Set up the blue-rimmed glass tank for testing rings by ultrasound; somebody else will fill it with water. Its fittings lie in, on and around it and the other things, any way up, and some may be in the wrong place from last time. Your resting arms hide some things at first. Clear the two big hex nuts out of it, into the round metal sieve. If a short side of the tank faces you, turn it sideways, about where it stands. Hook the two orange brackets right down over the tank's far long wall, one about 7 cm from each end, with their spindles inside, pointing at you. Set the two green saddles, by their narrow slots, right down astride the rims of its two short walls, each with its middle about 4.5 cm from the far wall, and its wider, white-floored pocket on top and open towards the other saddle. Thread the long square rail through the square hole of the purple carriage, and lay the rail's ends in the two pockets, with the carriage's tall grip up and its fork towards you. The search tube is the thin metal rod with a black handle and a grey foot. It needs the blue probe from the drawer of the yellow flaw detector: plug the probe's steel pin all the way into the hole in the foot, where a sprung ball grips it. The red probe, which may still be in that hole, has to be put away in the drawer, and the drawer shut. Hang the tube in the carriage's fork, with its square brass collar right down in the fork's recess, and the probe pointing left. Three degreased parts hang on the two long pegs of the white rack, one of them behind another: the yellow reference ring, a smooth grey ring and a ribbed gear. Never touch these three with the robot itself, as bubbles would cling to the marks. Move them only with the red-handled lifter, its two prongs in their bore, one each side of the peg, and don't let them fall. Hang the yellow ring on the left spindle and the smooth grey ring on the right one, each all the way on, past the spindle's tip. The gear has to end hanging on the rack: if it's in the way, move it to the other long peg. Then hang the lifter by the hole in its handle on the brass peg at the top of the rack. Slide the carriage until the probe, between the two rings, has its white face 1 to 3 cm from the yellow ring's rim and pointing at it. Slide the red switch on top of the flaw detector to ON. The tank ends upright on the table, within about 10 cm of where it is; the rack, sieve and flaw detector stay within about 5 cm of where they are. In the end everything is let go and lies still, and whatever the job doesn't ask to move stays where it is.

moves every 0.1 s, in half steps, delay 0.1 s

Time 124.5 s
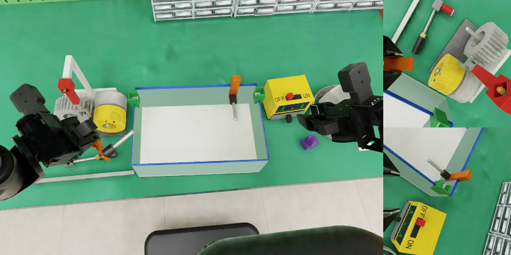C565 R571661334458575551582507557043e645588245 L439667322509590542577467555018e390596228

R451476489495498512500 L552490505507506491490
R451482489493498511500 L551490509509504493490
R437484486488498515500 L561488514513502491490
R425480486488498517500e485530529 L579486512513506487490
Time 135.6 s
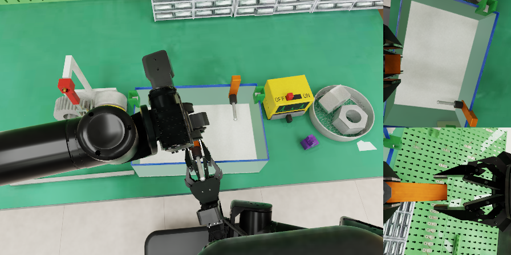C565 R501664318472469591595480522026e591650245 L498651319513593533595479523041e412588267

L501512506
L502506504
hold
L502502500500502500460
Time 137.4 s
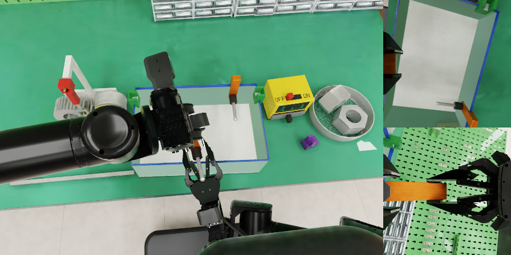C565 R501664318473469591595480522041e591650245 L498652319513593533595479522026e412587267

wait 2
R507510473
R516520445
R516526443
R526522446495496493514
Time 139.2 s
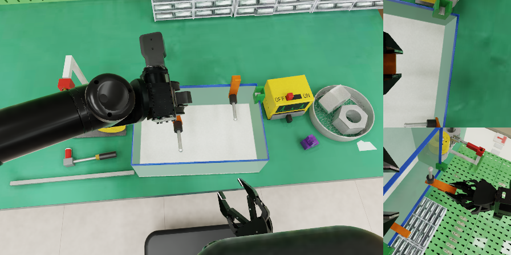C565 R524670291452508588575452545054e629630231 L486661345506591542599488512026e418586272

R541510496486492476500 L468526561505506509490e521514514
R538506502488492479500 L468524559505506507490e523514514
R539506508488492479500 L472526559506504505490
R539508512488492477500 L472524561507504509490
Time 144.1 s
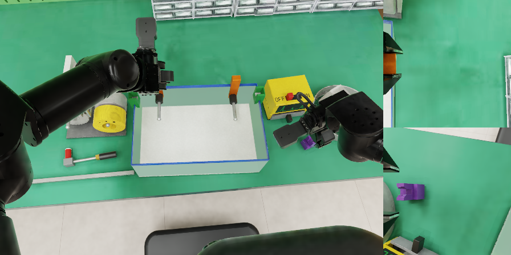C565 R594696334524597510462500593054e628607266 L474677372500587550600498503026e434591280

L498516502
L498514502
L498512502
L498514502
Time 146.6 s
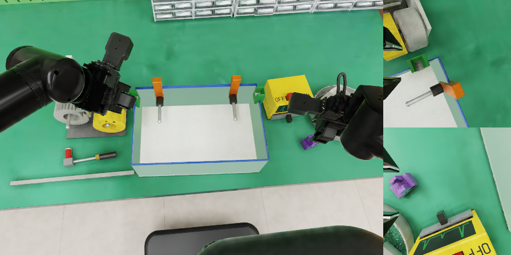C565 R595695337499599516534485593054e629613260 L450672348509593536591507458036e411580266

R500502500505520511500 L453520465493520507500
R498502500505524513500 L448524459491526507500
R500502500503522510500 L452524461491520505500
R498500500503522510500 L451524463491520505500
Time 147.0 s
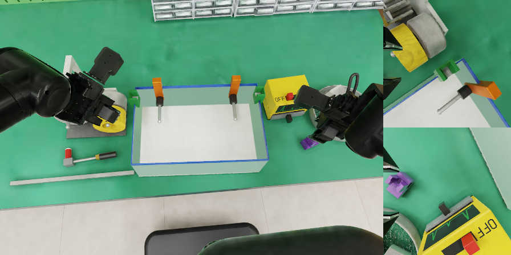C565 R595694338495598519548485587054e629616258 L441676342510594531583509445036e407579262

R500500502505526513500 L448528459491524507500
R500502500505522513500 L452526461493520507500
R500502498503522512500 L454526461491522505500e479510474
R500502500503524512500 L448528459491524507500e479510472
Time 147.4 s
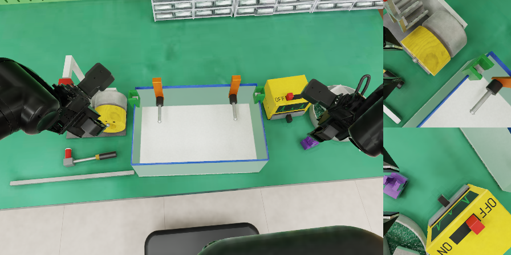C565 R595694339491597524563487576054e628620255 L431680335511596524571510430036e403579258

R498502502503522510500 L456528459491518505500
R500502498503522510500 L456530457491520505500
R500502500505526513500 L448528461491524507500
R500502500505522511500 L450528459491520505500
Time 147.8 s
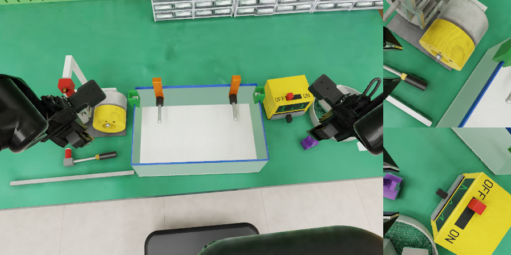C565 R595694340488595529576490564054e625626252 L422686327510598517557509419036e400580253

R498504498503522512500 L450528461491520505500
R500502498501526512500 L444530458491524507500
R500502498501524510500 L450528463493520507500
R498502500499524510500 L448528461491518507500
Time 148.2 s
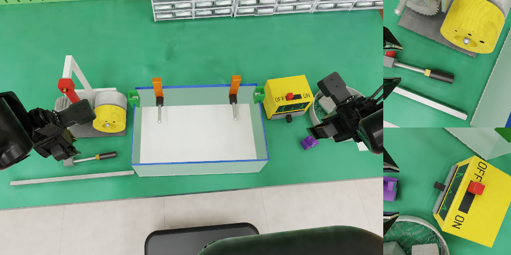C565 R595694340487593533586495550054e620632249 L413691320508599511542507410036e397581249

R500502500497526510500 L444528458491522507500
R498500500499524510500 L448526461493518505500e488514477
R500500500497524508500 L448528461491520505500
R502502498495526508500 L448530461491522507500
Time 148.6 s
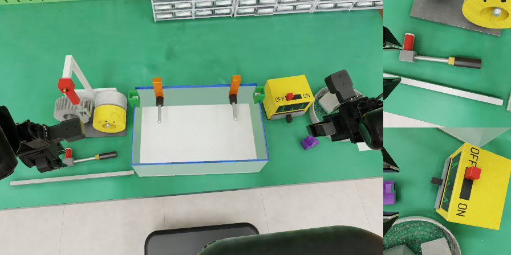C565 R594694340487593534594501535054e615636250 L403696313506600505525504403036e395582246

R510496501495526508500 L448528461493518507500
R512494503493526507500 L457524466493514505500
R506498501493524505500 L465518472493512505500
R504498500493520505500 L470516477494510503500
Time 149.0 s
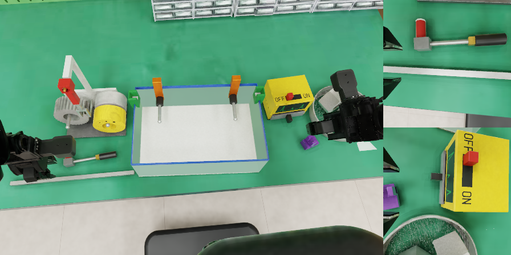C565 R596694340489594532598506516054e616635252 L395700308502600501512501401036e394584244

R500500500495512506500 L478512484496506502500
R504500500491520505500 L485506490
R504502496485532507500 L495502493
R502502498485534511500 L496502496
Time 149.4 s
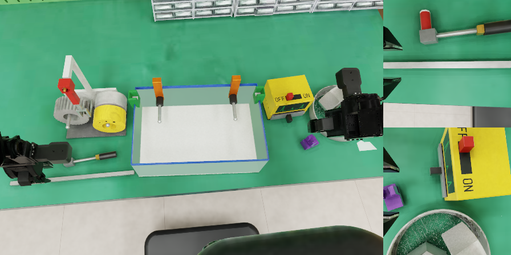C565 R597694339491596527600509499054e612636255 L393702306501600499509499400036e394584244

R498502498485534511500 L496502496
R498502498483534510500 L496502498
R494502499485534511500e506492505 L496502498
R498500500485534509500e522490496 L496502498
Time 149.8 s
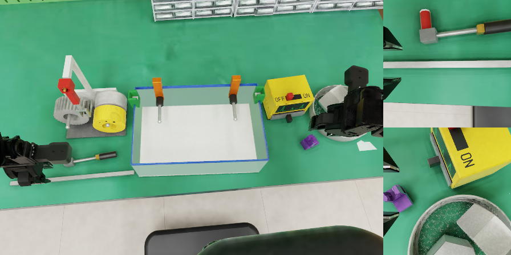C565 R595694340489598519595516473054e607637258 L393702306501600499509499400036e394584244

R515506487482532502500
R509508489481534506500
R501506492483534508500
R501504494485534509500e529486493
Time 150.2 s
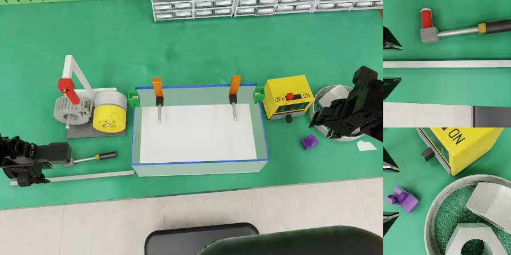C565 R597695338488599509584515448054e609636258 L392702306501600499509499400036e394585244

R509504493483532504500
R513504489482530502500
R507502493483532504500
R511500493483532504500
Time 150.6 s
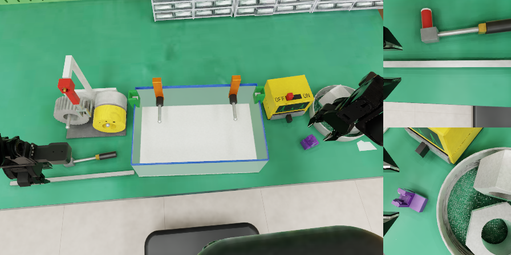C565 R597696337484599500567511427054e614633257 L392702306501600499509499400036e394585244

R509500495483532504500
R511500495483532504500
R507500495483532504500
R507500495486526503500
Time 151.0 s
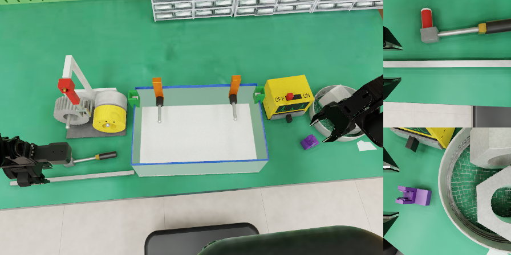C565 R598696336478597493546504411054e618630258 L392702305501600499509499400036e394585244

R506498497490520503500
R504498498496510502500
R504498498
hold
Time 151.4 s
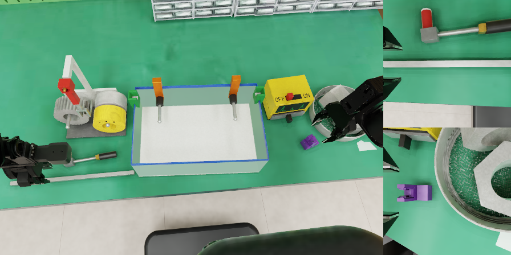C565 R599696336476597491538501408054e618629258 L392702306501600499509499400036e395586245

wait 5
R494528495 L500526500
R487554493 L500554500
R483556488 L500554496
R485542492e501492510 L500540498
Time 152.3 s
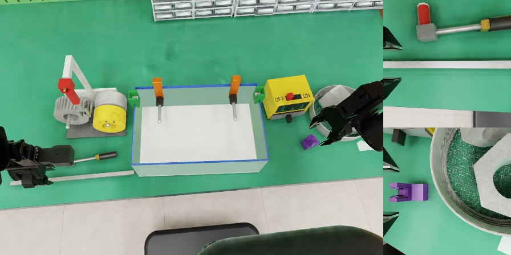C565 R597704335476597491538501408054e618629258 L392710305501600499509499400036e396588248

R490534497e505486513 L500532502
R500528498 L502532502
R500516500 L502520500
R498506502 L502506500
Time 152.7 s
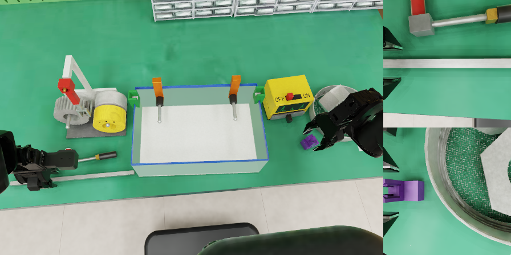C565 R596709334476597491538500408054e618628259 L392715305500600498509498400036e398592250

R498500504500500500460 L504498504502500500463
R496498504500498500460 L503498506502500500463
R498500502500498500460 L502498502500500500476
R498500502500500500472 L500498502500500500489
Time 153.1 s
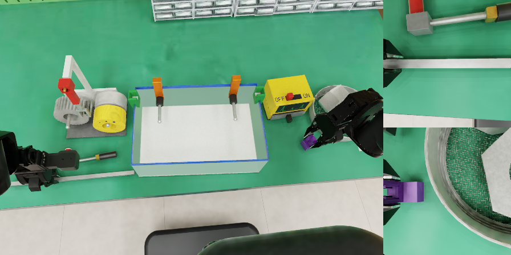C565 R596709334476597490539500408030e617629259 L392715305500600499509499400012e399592250

R498500502500500500472 L500498502500500500488
R498500500500500500472 L500498502500500500488
R500470500 L493468507
R500440500 L484438515
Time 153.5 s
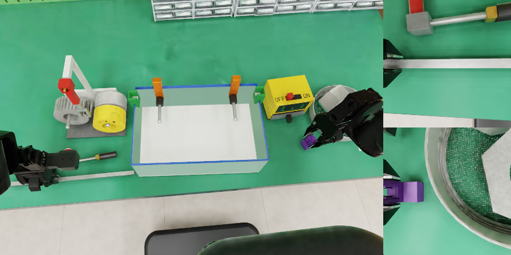C565 R595708334476597490539499408030e618628259 L392713305501600498509498400012e398591250

R504430504 L480430518
R504436500e539464494 L482436514
R502464500e528470499 L489464507e488490479
R510486503 L494490503e493502487
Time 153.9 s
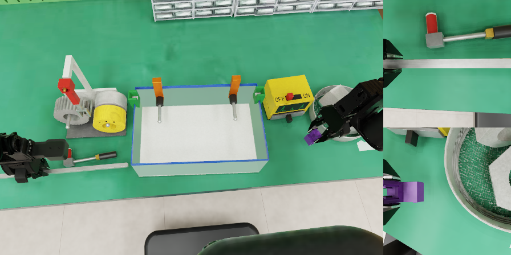C565 R595696334476597490538500408030e623625258 L388701309500600499509499400012e396586247

L502502496
L500502496
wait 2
R486486503508494497490 L500472498
R468472503515486493490 L502442498
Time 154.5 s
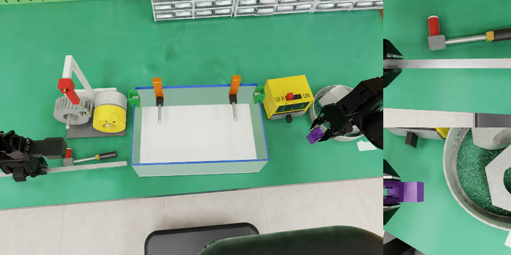C565 R594695335477597492540502408030e624623257 L389700308500600498509498400012e394585244

R472478499513486495490 L503446506
R474478499513488495490e521476496 L505446507
R472474501515486493490e524470498 L506436501
R466466503517482492490 L508428505502498498490
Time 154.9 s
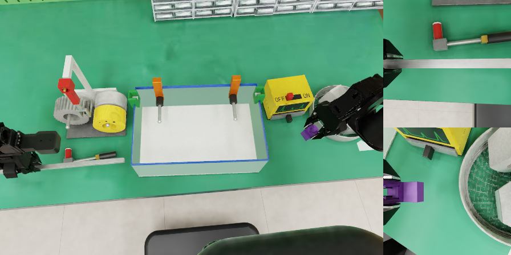C565 R587688335482598502551510414030e627620256 L390686308501600498510498401012e392580238

R465466505517482492490 L515428508500496498490
R462468502517482494490 L519428508
R464468502517484494490 L523428510500498500490
R464468502519484492490e512478503 L535434512498494498490
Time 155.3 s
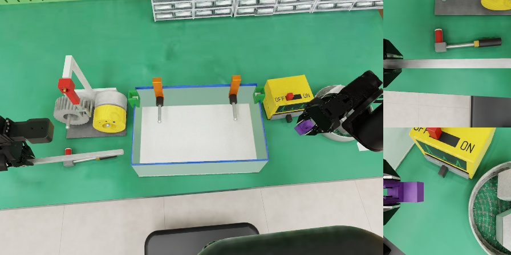C565 R580682336486598511560517422030e629617256 L393673308501600496512496401012e390577234

R462468502519484492490e511474507 L547440515498494498490e500494500
R466466503517482492490 L549444515498494500490e501494506
R463464504517482494490 L559460514496492498490
R461466504517484494490 L569472513492492497490
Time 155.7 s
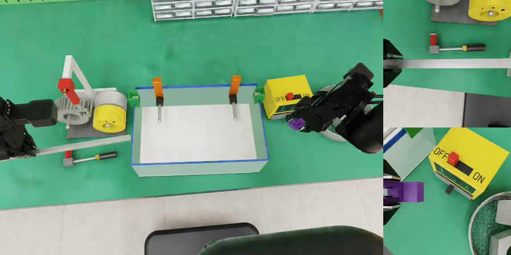C565 R573676337489597522570523432030e631615257 L402663310503600493520493402012e391575236

R461466504517484494490 L571476515492492499490
R460470502517484494490 L571486515492490499490
R458470502519482492490e499488512 L573496513492490499490
R460472502517482494490e499486514 L573500513492492499490
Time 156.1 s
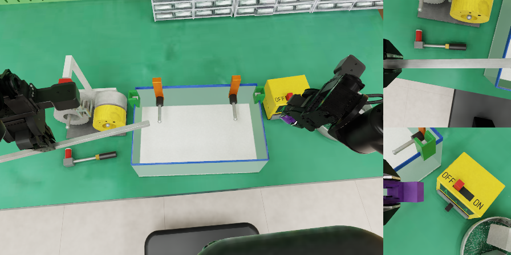C565 R564670337491594533579527444030e630614258 L416660313505599487528486405012e395572245

R463470506517482494490 L573500513492492497490
R463474506519484492490 L573500515492490497490
R458478502519484494490 L567500515492490499490
R448478501521480492490 L569500517494492499490e533514548
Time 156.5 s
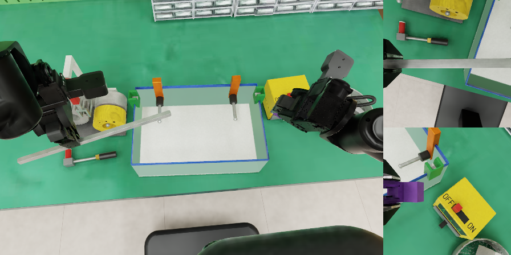C565 R557665339492589544586529458030e629614260 L431660315508598481535480408012e402571255

R441476504523476490490 L570500519496494500490e536516546
R436478501525474490490e484502520 L568502519
R439482504525474490490e484502518 L558500522
R439488504525474490490 L533500513
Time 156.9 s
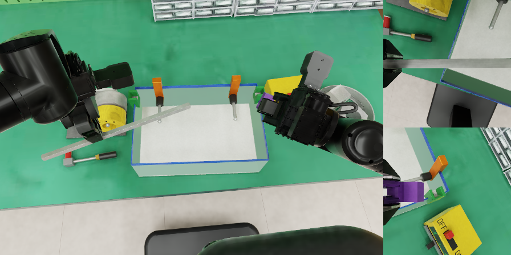C565 R546660340489581558594527479030e626615263 L444660319508598480537478410012e408573263

R437490504525474490490 L512500505
R438496500525474490490
R438498502525476490490
R438500502525476490490
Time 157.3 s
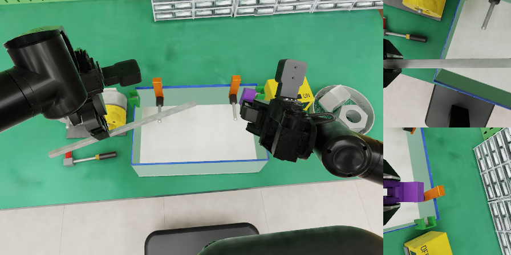C565 R534659341484569570598522502030e622617266 L445660320508598480537478410012e409573264

R437498504525474490490
R441500502523476488490
R445500503523478490490
R462500500515486495490
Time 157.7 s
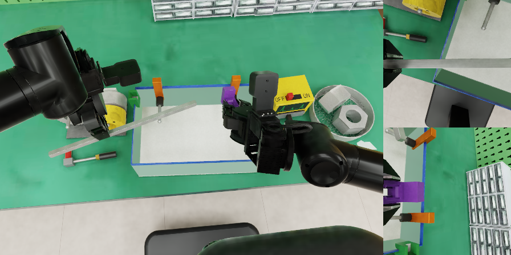C565 R522658342475557578597512522030e617620268 L445659320508598480537478410012e410573264

R472500501511488495490
R470498503513486495490
R470500503513488495490
R476500502511492495490
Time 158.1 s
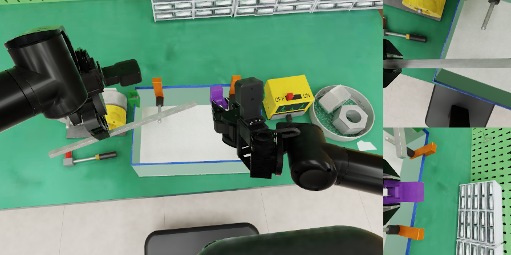C565 R516659342470551580595506531030e615621270 L445660320508598480537478410012e410573265

R484500500506494497490
R486498501504494498490
R486498503506494499490
R482498502508494497490
